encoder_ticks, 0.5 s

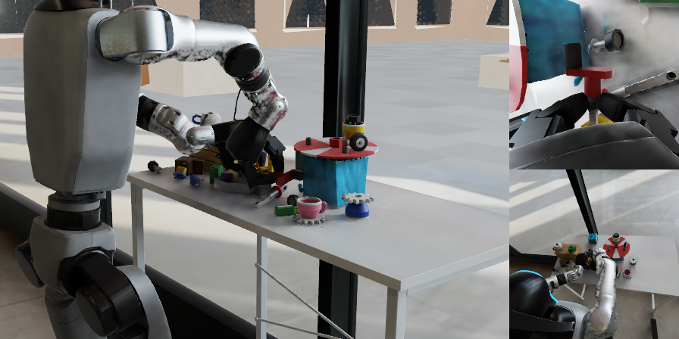R joints -89 -14 130 50 -92 -25 -66, 350 -73 45, 61 -24 -75, -75 12 -65, 8, tips -24 72 122, -22 86 115, -53 38 50. L joints -45 19 -68 25 -3 32 43, 363 -3 44, 25 -56 -79, 88 -20 43, 20, tips 21 70 121, 22 94 123, 50 39 48. Camera -589 -1060 372, 65 72 -22, 74 -67 1
1030,1890,3532,2612,998,1763,1296,8,-24,72,122,-22,86,115,-53,38,50,1533,2259,1277,2332,2017,2415,2540,20,21,70,121,22,94,123,50,39,48

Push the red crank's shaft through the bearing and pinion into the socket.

1034,1906,3530,2636,998,1752,1287,0,-24,71,122,-22,86,115,-53,38,50,1532,2259,1277,2332,2017,2415,2540,0,21,69,121,22,94,123,50,39,48
